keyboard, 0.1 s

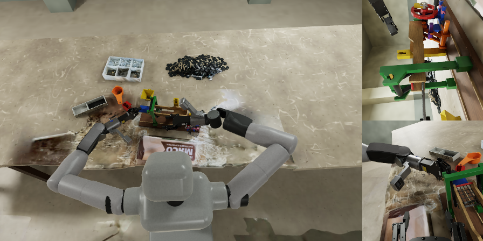R -88 975 522, -93 34 11, 20 25 95, 63. L -250 1036 642, 79 5 61, -7 100 0, 2. Camera 1145, -1 88 48, 100 1 0

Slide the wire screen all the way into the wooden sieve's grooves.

L> d7 s1 x2
